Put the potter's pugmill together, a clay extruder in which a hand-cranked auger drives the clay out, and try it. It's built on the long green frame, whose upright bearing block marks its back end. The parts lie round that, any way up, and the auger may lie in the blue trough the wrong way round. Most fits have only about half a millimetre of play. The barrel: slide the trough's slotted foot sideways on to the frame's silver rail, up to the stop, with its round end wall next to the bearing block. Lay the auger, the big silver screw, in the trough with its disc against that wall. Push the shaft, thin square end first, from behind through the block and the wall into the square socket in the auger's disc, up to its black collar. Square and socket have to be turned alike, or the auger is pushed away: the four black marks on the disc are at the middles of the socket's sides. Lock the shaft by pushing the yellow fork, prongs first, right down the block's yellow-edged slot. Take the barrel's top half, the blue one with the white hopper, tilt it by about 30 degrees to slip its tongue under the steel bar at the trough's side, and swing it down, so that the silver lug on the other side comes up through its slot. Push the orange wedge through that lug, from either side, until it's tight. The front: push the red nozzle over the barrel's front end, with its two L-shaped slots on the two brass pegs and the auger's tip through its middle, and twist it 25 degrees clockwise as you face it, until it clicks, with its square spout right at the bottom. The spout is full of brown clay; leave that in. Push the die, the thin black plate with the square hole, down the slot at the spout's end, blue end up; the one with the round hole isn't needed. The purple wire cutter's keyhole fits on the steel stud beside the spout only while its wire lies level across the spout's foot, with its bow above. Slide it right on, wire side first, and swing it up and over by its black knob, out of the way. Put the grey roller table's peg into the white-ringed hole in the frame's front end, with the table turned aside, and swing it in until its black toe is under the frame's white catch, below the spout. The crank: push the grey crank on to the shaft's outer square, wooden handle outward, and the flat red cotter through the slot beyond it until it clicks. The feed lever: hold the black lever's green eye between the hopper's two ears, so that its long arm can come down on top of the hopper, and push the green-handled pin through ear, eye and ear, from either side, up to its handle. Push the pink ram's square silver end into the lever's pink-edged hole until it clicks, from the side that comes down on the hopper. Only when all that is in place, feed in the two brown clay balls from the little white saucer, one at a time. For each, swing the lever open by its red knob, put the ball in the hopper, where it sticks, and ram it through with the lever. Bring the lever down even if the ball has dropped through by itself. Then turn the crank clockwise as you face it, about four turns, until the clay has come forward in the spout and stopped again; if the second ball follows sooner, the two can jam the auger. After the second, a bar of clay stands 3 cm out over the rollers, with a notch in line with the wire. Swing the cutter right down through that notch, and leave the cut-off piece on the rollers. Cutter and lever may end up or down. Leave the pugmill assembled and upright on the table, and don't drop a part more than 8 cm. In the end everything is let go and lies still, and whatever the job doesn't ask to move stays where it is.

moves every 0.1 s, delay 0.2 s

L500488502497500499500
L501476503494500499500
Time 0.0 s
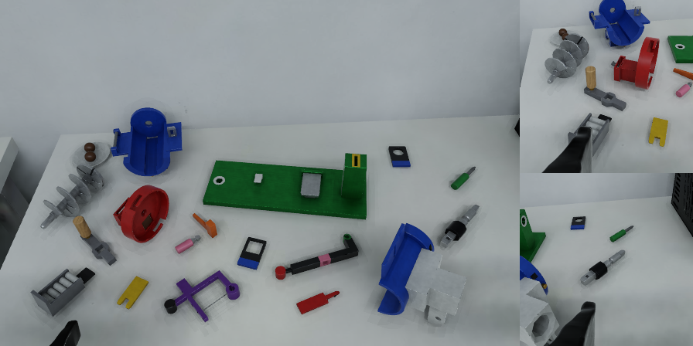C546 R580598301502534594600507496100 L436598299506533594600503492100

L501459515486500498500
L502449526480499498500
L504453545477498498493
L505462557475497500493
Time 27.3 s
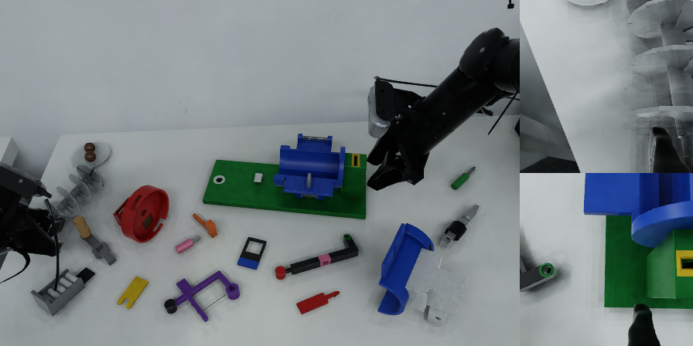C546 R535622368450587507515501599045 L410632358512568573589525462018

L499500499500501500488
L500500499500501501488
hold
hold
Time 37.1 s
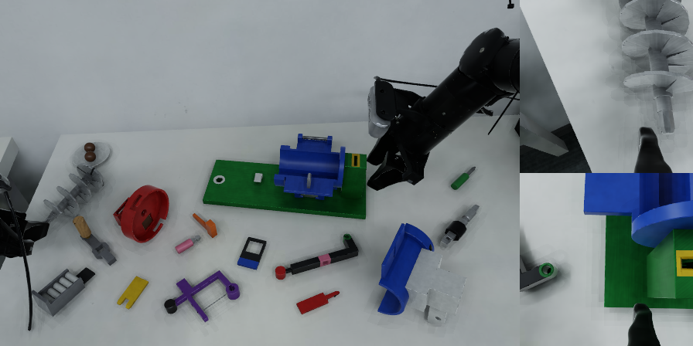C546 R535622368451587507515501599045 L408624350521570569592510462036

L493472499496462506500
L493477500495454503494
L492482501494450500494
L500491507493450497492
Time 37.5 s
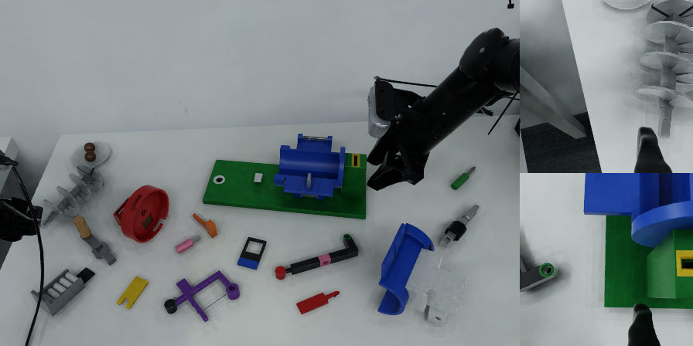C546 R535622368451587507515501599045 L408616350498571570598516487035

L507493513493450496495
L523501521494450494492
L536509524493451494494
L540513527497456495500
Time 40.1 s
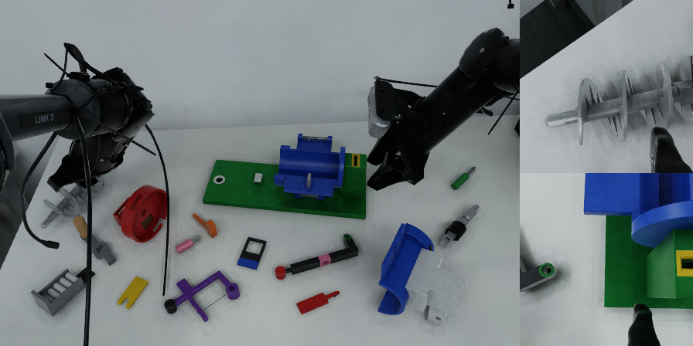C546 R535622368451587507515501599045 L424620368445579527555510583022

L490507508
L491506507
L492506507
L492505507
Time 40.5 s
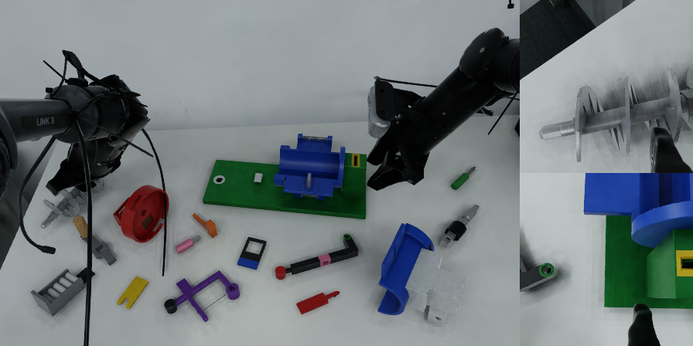C546 R535622368451587507515501599045 L422623369446579527555509583022

L492505507
L493503506
L495501505
L496499505
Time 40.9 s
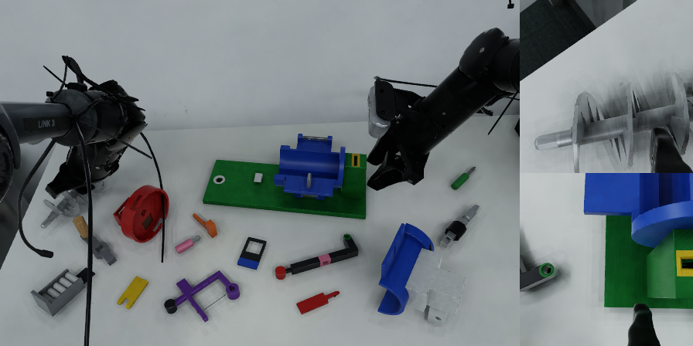C546 R535622368451587507515501599045 L420626370446579527555509583022

L496498504
L497499504
L497499503
L498499502
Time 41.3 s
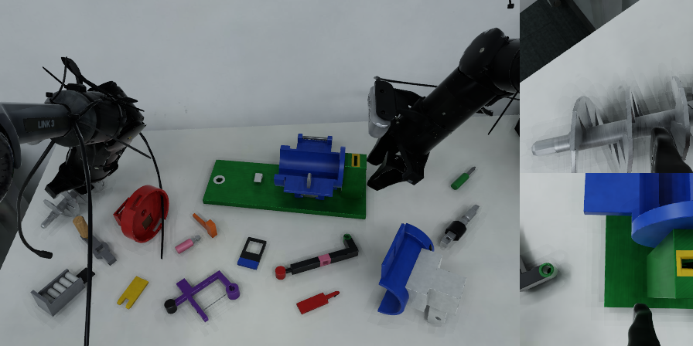C546 R535622368451587507515501599045 L420626371446579528555509583022

hold
hold
L500500500500500501478
L500500500500500501478
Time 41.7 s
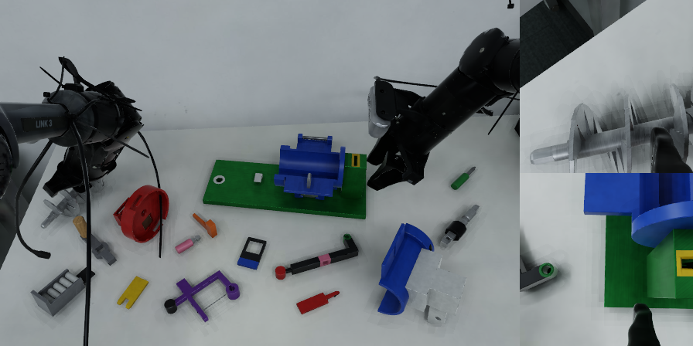C546 R535622368451587507515501599045 L419626372446579529556508583022

L501500500500500500491
L501501499
hold
hold
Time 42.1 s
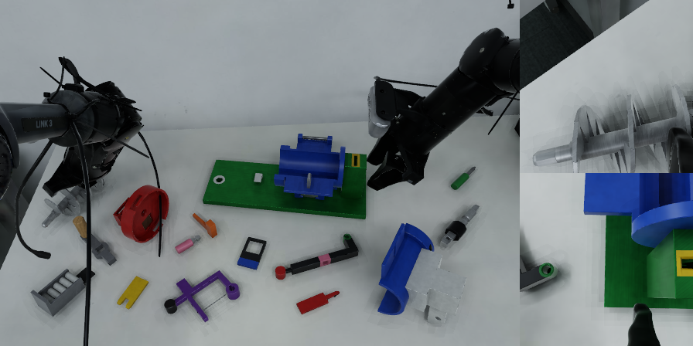C546 R535622368451587507515501599045 L419626372445579529556508583003

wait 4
R508491499501502498500 L500495499
R515482497501504495500 L500491499
R530466493504511490500 L500483500
R542454488506517486500 L500476500
R549449478513524485500 L517466504500506499498
R550448473520528486500 L533459508500513499498
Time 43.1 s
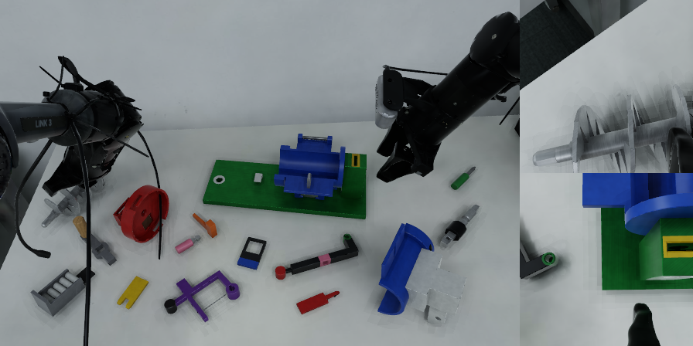C546 R540615366457589512521497598045 L419625372446579528556509582003

R543459467528527490500 L555463512498521498498
R535468465534523493500 L570470513497527497498
R517481468537513496500 L577478511496529496498
R503488474538504498500 L578481508496529495498
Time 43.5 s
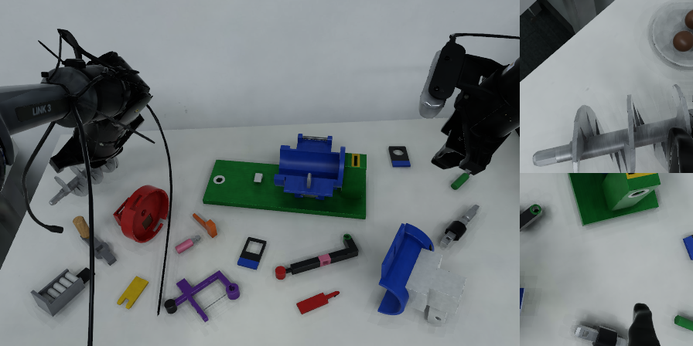C546 R555598356477589541545473585045 L430616375451580534568509573003

R488494486537494499500 L578481506497528495498
R478496495535489499500 L579481504497528494498
R469497505533486500500 L579481500497528494498
R463497510532484501500 L578481496497528494498
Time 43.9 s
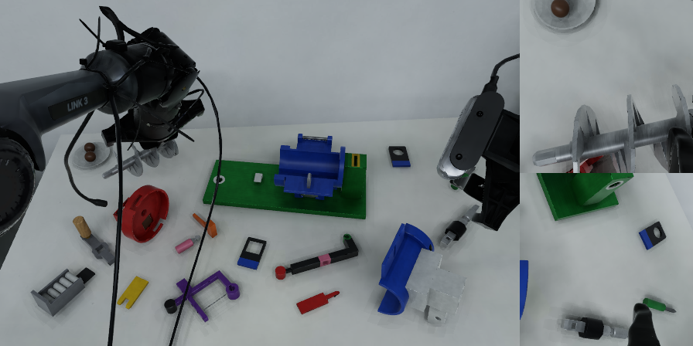C546 R556597347482568572547442566045 L454611378468584544587508548003

R462497506527484505500 L577479492498528494498
R463498500522485509500 L577477490498528494498
R471496494515489510500 L577477487500530494498
R479496492510491509500 L577478483501531495498
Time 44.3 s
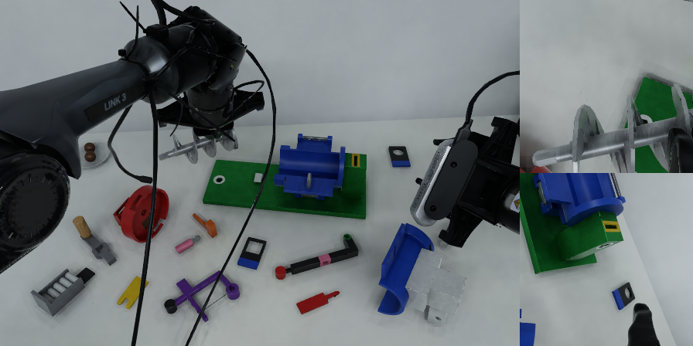C546 R546597349469542585539424552045 L479606377488587547598503519003

R488497494505495506500 L574487482505532500498
R493499496502497503500 L570494483508532503498
R497501497 L554501487509526505498
R498502497 L540503493509521504498
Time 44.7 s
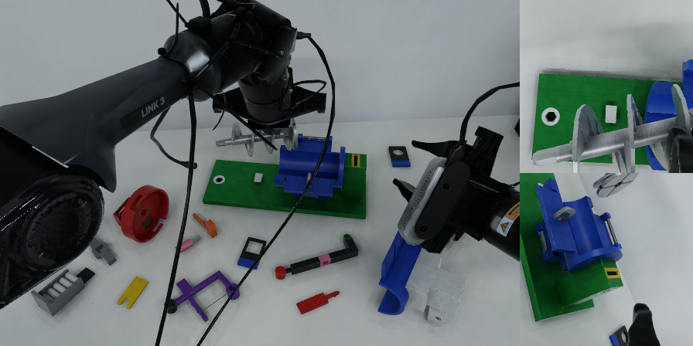C546 R539596347458530586541421547045 L502602372506588548599501486003

R499501497 L522504499507512502498
R499502497 L510507502505506501498
R499501498 L504508502503503501498
L503507502
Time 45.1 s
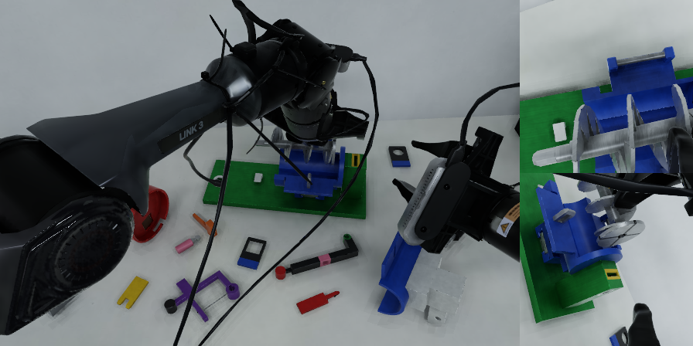C546 R539596347458529586541422547045 L513605369513585551594506467003

L504502501
L505497501
L505495501
L505494501
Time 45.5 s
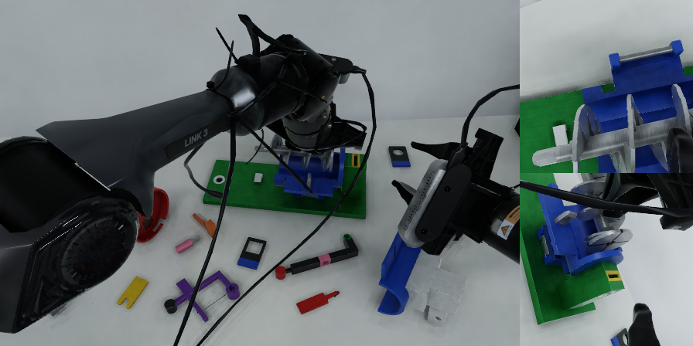C546 R539596347457529586541422547045 L513609370512585551593508465003

L505494501
L505494501
L504495501
L503495501
L501496501
L500497500
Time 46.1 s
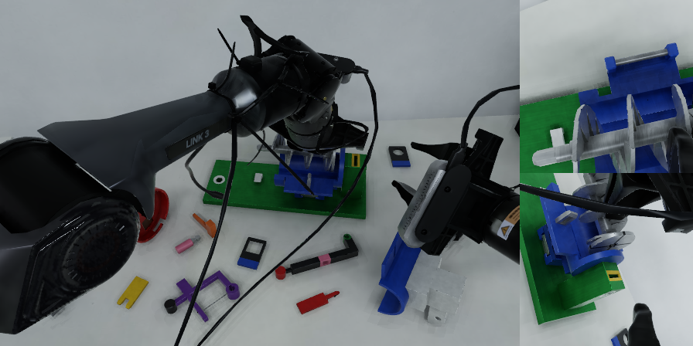C546 R539596347457529586541422547045 L514609370512585552593508465003

L500497500
L500497500
L500498500
L500498500
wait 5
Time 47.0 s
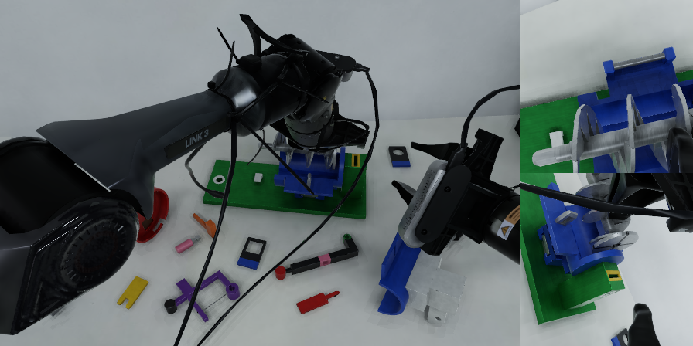C546 R539596347457529586541422547045 L514608370513584553593508464003

L500505500
L501510500500500499498
L501515500500501498498
L501518500
L500514500
L499512501
L499513501
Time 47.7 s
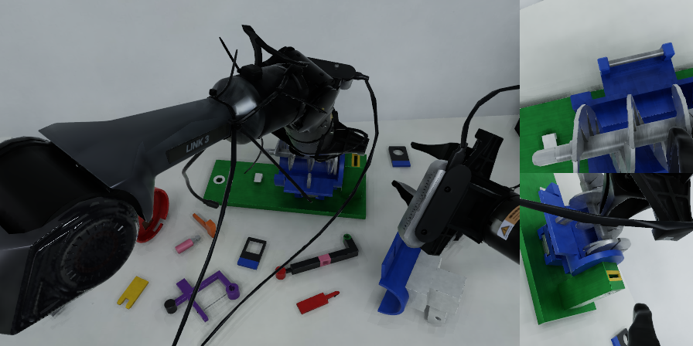C546 R539596347457529586541422547045 L515611370515583553593507463003

L499515501
L498515501
L501514500
L503513499
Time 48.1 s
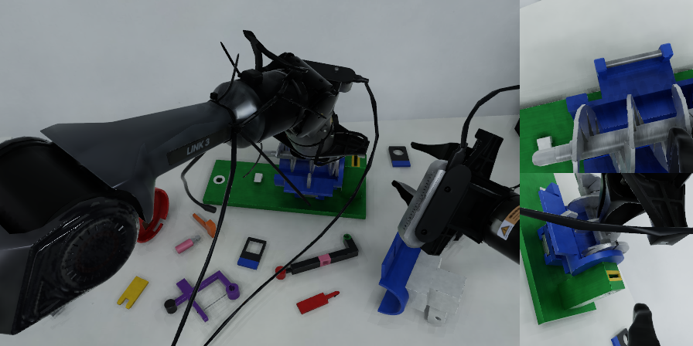C546 R539596347457529586541422547045 L515612370516583554593506463003

L504511499
L503508499
L503506499
L503505499
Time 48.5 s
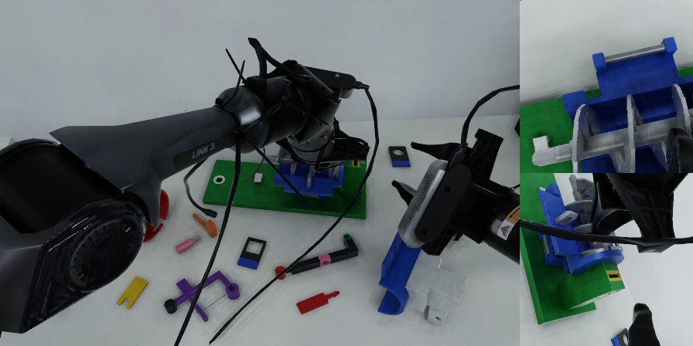C546 R539596347457529586541422547045 L516614370515583553593506464003

L503505499
L502505499
L502504499
L502503499
L502502499
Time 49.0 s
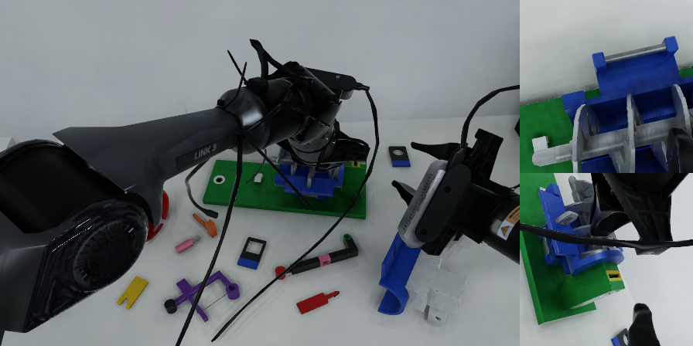C546 R539596347457529586541422547045 L516615370515583553593506464003

L502501499
L502501499
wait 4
R502499498496502506500
R505497496492504511500
R511494491483509520500
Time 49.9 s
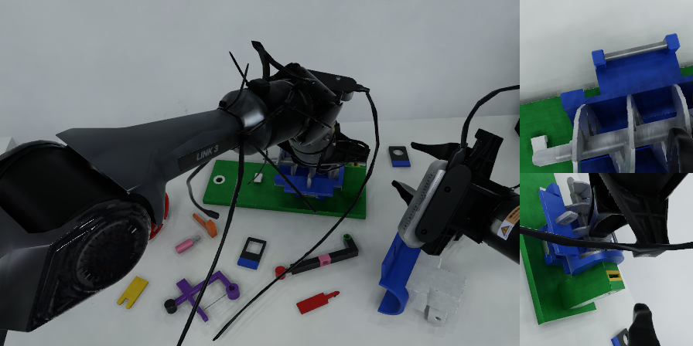C546 R539596347457529586542422547045 L516616370514584553593507464003

R518491486477513525500
R523490481474518527500
R526491477473520525500
R532494474472525521500
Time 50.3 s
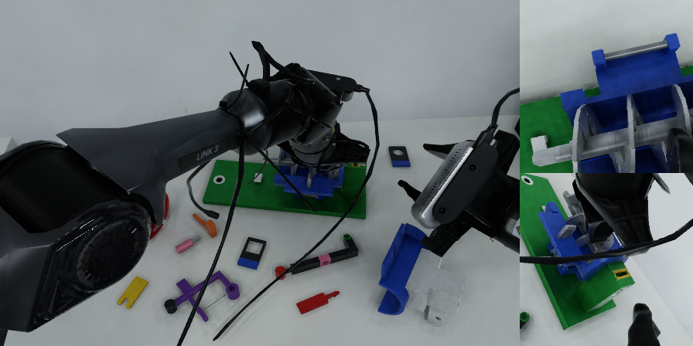C546 R542594343458535584561442554045 L516616370514584553593507464003

R539496472471529517500
R541500476471533511493
R539503479470535508493
R539506490471538504493
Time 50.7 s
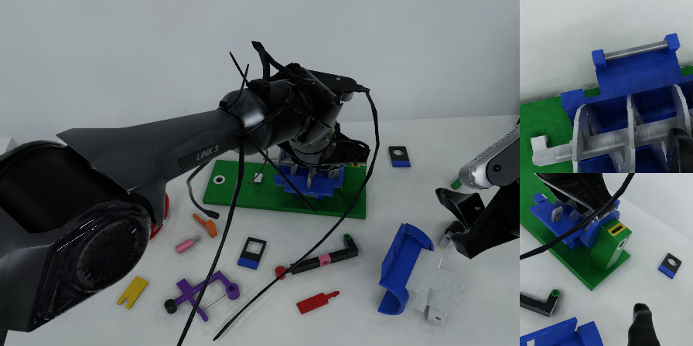C546 R552592335472553580585475546043 L516616370514584553593507464003

R541506498474539499500
R537511509476540496495
R533517515476541495500
R524527522478542496495
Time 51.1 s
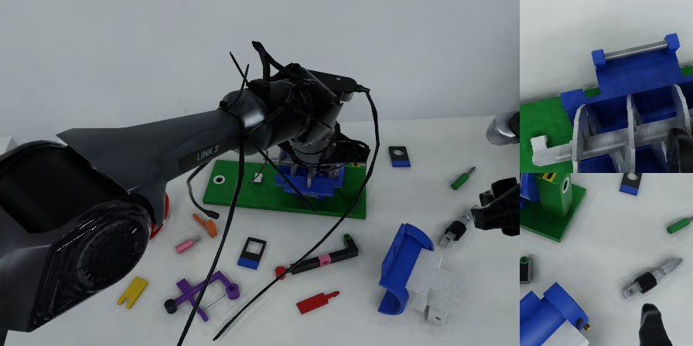C546 R563595332499576565599489514035 L516616370514584553593507464003

R517534526481543497500
R500545522485544503500
R487553517489544509500
R474548506494539514500
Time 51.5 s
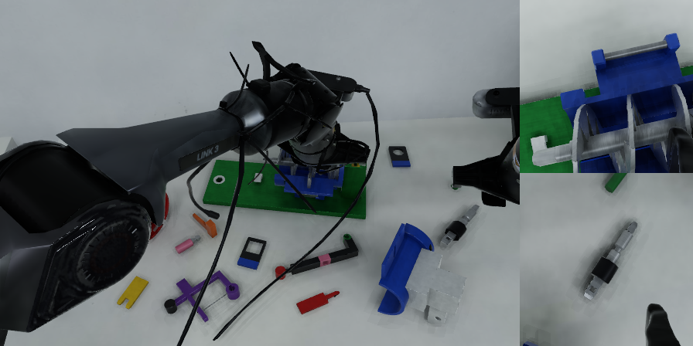C546 R570605340526589538595484471030 L516616370514584553593507464003

R465540498496534518500
R468525494499524516500
R473514495500517513500
R484505499501509508500
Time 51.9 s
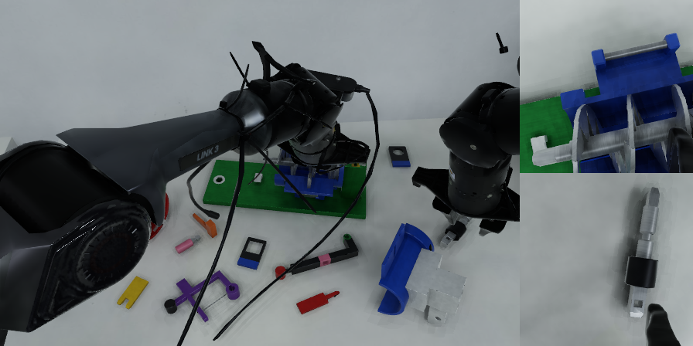C546 R563621342526595519576492436030 L516616370514584553593507464003

R492501500501504504500
R496499500
R497499500
R498499499
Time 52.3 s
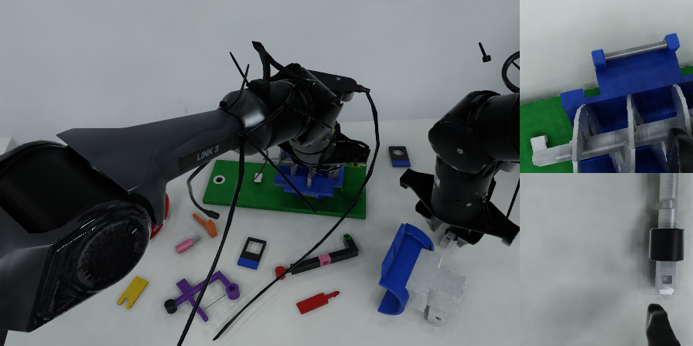C546 R558624341520596517570498428030 L516616370514584553593507464003

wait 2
R501507501
R502515503
R502514503
R503516502
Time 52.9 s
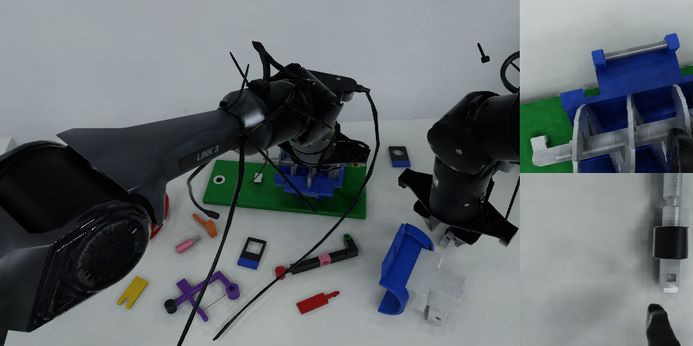C546 R557625341519597518570499428030 L516616370514584553593507464003

R505515503
R506515503500499500500
R507513503
R506508502
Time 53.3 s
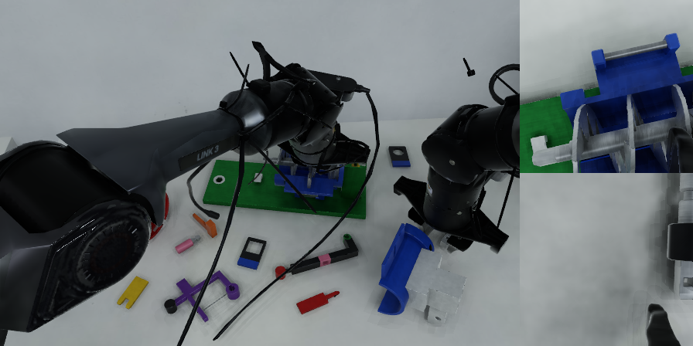C546 R557629342518597517570500428030 L516616370514584553593507464003

R506508501
R506509501
R506510501
R506511502
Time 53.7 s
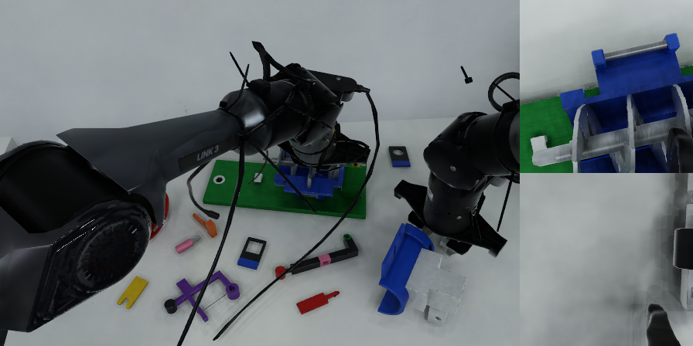C546 R557632343517597518570501428030 L516616370514584553593507464003

R506507502
R505505501
R505503500
R505502500
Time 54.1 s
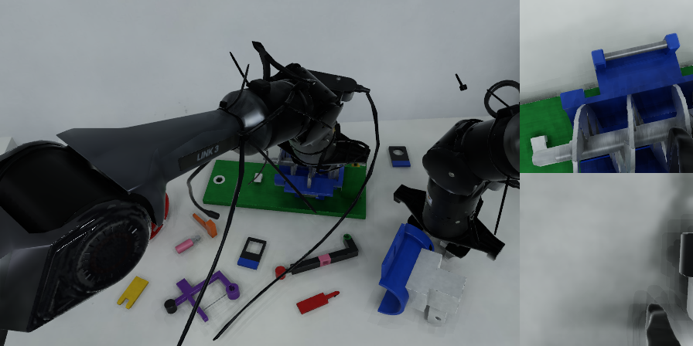C546 R557634343517597518570501429030 L516616370514584553593507464003

R505502500
R505502500
R504502500
R502501500
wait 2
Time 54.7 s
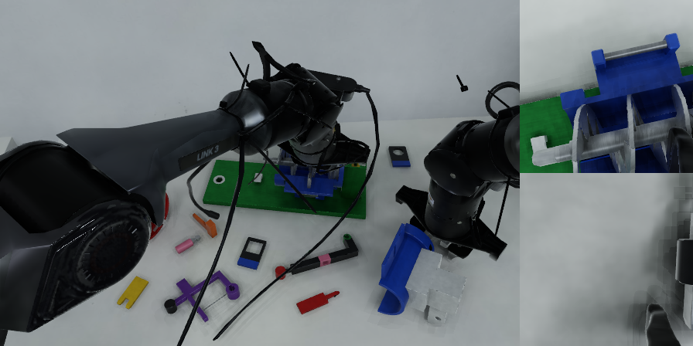C546 R559635343518597517570500429030 L516616370514584553593507464003

R500500500500500500470
R500500499499500500470
R500500500500500500484
R500500500500500500490
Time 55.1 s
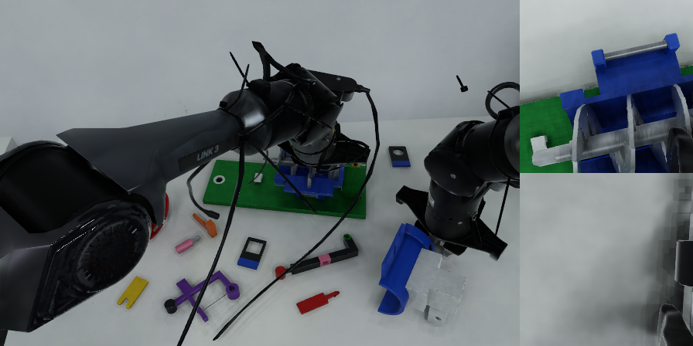C546 R559635343518597517570500429013 L516616370514584553593507464003

R500500500500501500490
R500500500500500500490
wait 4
R503490500501500499490 L494491498499496497498
R505479500503499498490 L488482496497492494498
R509459499507497496490 L475474489491483488498
R513442497510496494490 L463467484486475483498
R514433491512493492490 L451468477480466478498
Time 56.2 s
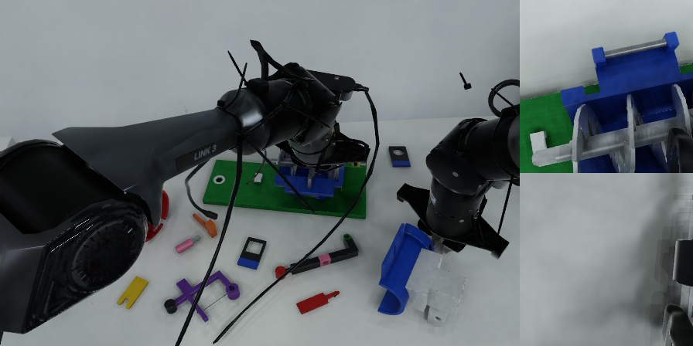C546 R559632343518596519570501429010 L515614369515584552594504466003

R514431486513491492490 L443476472476462478498
R512430477514485490490 L438486469473461478514
R511428471515479489490 L438491466472461479506
R507434466515470486490 L444493463472461478507
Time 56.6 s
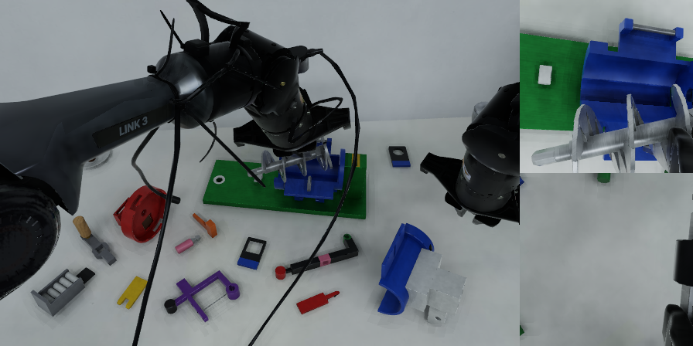C546 R563612341522591534576506435010 L508603361523587544597476498004

R503441464515464483490 L448495459471461478500
R497456468514460481490 L452499457470461478510
R494467472513458479490 L455500455470461478508
R488478479512458478490 L460501455470462478511
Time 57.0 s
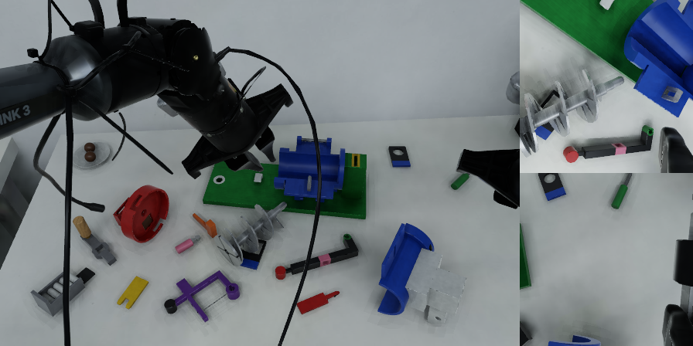C546 R565591331519581556593503464010 L494597350531589533579456544014

R483483484511458477490 L463501455470462478507
R475487489511458477490 L467502455470462478510
R471490492512458476490 L470503455470463478507
R466494494511458476490 L475505456471463477511
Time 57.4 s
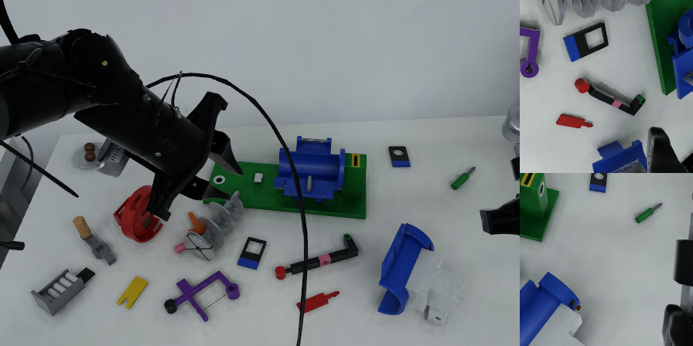C546 R562586323508571570598481508010 L485595338543587525540457581027

R462497495511458476490 L478507457471463477508
R455501496510458476490 L482509460472464477500
R450505495510458475490 L485511463472464477500
R442512496509458476490 L489514470475467479500
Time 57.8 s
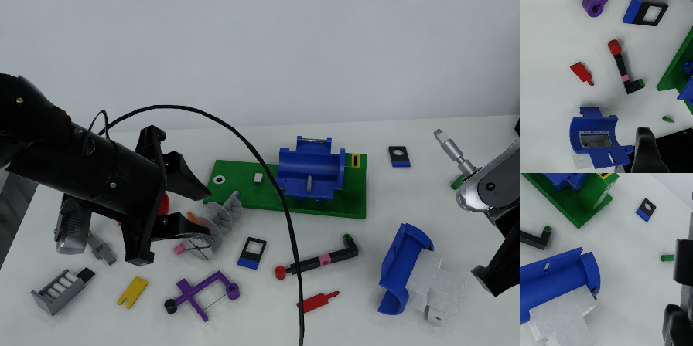C546 R552586320492564577576454546010 L479595326554581523495476597038

R435518496508458476490 L493517476477470481500
R429526496505460479490 L497518484482478486500
R427531495502462483490 L499518489485484490500
R426534495498465489490 L499513492490491494500
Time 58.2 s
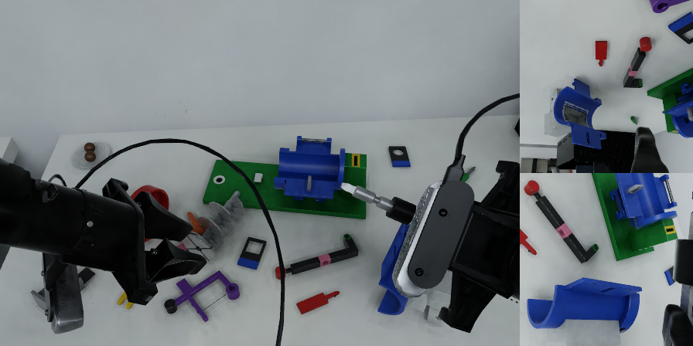C546 R535591319475563574533434567010 L477598318562574525459503591039

R427536494494467493490 L498509493492495496500
R427536496490469499490 L498507492493498498500
R427535499488471504490 L498507491493499498500
R433522506488473510490 L498507491494499498500
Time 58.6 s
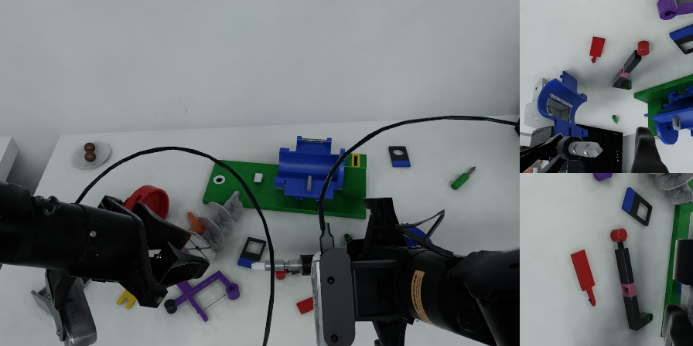C546 R513606317459571557495436577010 L477600318562572529450509586039

R439510511489475515490 L497507491494500498500
R455498512493481515490 L498506492495500498500
R468491510496486513490 L499503494496500498500
R482489505499492509490 L500501496
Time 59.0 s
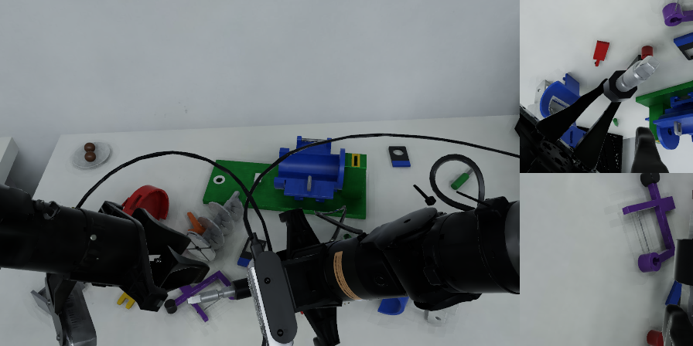C546 R493616319441574532477447581010 L477602317563573527449512585039

R489490503500496505490
R493491502501498503490
R494492502501499503490
R494492502500499503490
